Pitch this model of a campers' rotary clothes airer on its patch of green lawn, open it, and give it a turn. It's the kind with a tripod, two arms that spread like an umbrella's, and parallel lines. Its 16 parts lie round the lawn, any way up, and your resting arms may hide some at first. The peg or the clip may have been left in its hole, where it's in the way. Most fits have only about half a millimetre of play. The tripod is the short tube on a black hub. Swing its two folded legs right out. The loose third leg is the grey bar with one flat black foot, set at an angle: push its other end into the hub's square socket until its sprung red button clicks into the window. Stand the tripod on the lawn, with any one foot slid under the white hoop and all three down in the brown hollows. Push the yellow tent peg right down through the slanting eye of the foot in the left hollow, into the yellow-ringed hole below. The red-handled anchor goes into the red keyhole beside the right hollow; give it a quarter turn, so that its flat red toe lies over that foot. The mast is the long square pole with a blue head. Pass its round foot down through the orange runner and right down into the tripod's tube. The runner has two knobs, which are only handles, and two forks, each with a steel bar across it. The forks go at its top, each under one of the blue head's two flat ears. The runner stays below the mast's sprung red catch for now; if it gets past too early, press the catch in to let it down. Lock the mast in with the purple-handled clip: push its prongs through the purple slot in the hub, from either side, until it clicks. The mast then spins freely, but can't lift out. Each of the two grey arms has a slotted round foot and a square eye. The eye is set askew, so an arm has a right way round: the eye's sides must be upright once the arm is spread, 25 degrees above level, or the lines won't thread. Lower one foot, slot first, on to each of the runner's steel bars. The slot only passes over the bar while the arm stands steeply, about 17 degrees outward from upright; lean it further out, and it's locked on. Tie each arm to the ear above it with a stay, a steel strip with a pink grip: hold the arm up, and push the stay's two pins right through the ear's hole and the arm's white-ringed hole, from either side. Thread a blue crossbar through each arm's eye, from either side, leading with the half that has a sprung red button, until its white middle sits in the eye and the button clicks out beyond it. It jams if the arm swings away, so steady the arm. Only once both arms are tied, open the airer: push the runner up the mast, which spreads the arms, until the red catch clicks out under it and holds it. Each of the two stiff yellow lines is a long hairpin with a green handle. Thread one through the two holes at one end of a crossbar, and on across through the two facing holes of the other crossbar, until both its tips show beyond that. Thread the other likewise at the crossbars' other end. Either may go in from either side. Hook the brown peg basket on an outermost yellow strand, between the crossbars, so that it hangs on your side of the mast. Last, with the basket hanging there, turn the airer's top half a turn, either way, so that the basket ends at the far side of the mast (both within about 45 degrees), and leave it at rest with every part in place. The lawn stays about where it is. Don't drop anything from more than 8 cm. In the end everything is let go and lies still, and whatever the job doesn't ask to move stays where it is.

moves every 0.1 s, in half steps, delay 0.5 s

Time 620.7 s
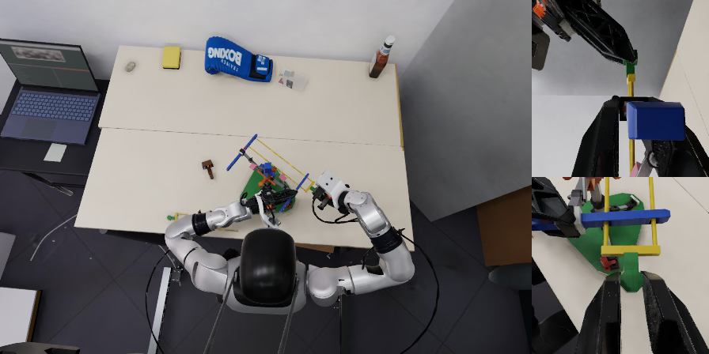C571 R539716310447573543563500578014e582690254 L527716308595499530501600499018e440726279

hold
hold
hold
R496498504
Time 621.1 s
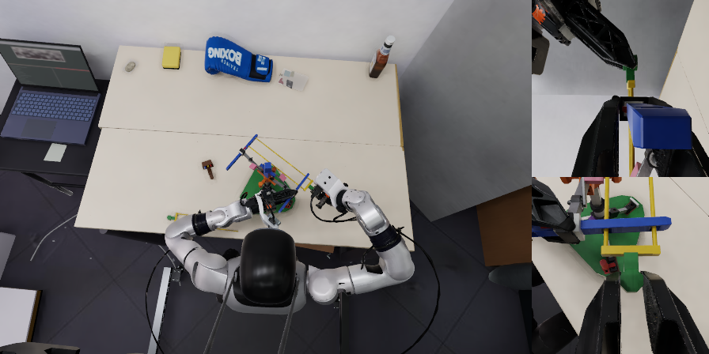C571 R539717311447573543563501577014e582689255 L527716308595499530501600499018e440726279

R491500509
R494500506
R494500506
R492500506
R494500506
